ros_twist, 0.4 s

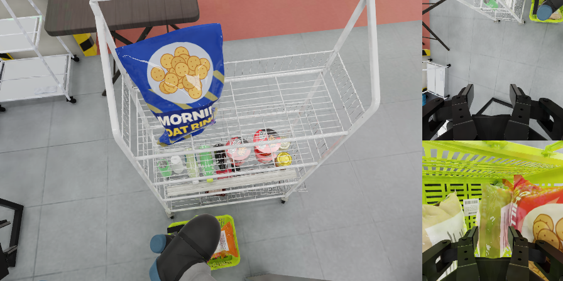R 270 65 183, -1 -49 -87, -1 -87 49, 42. L 279 449 1002, 42 3 -91, -90 -14 -42, 50. Camera 152 1 1651, 42 -7 -91, -15 -99 1

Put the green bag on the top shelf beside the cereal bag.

right_twist: {linear: {x: 0.000, y: -0.002, z: -0.008}, angular: {x: -0.04, y: -0.01, z: -0.01}}
right_gripper: {position: 0.042}
left_twist: {linear: {x: 0.000, y: 0.000, z: 0.000}, angular: {x: 0.00, y: 0.00, z: 0.00}}
left_gripper: {position: 0.050}
